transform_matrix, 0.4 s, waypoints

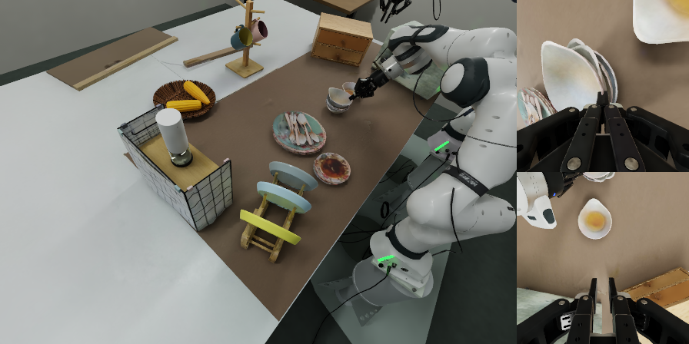R 568 -276 348, 0 0 -100, 100 7 0, 17. L 490 -65 78, 40 43 -81, -55 -60 -59, 2. Camera 263 988 723, 31 -50 -81, -74 -66 11
right matrix: -0.066 0.998 -0.002 0.568 0.998 0.066 0.004 -0.276 0.004 -0.002 -1.000 0.348; gripper: 0.017
left matrix: 0.734 -0.550 0.398 0.490 -0.679 -0.596 0.428 -0.065 0.002 -0.585 -0.811 0.078; gripper: 0.002

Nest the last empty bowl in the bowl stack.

right matrix: -0.066 0.998 -0.002 0.568 0.998 0.066 0.004 -0.275 0.004 -0.002 -1.000 0.348; gripper: 0.016
left matrix: 0.740 -0.543 0.397 0.490 -0.672 -0.593 0.443 -0.063 -0.005 -0.594 -0.804 0.079; gripper: 0.000
